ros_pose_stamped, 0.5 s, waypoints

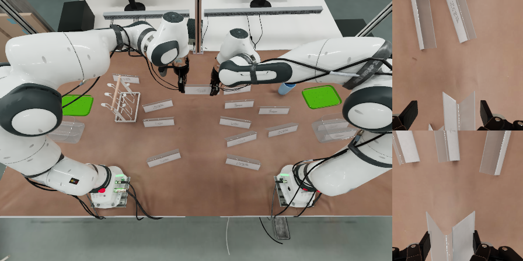R 475 -63 195, 0 19 -98, -100 2 1, 61. L 465 92 252, -1 -1 -100, 100 -5 -1, 89. Camera -53 22 936, 35 1 -94, -1 -100 -1
right_pose: {position: {x: 0.4752, y: -0.0631, z: 0.1953}, orientation: {x: -0.697, y: 0.711, z: 0.069, w: 0.066}}
right_gripper: {position: 0.0610}
left_pose: {position: {x: 0.4651, y: 0.0925, z: 0.2522}, orientation: {x: -0.725, y: -0.688, z: 0.007, w: 0.003}}
left_gripper: {position: 0.0888}

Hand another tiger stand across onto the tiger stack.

right_pose: {position: {x: 0.4722, y: -0.1656, z: 0.1978}, orientation: {x: -0.704, y: 0.703, z: 0.073, w: 0.072}}
right_gripper: {position: 0.0216}
left_pose: {position: {x: 0.4238, y: 0.1260, z: 0.2580}, orientation: {x: -0.812, y: -0.583, z: 0.000, w: 0.002}}
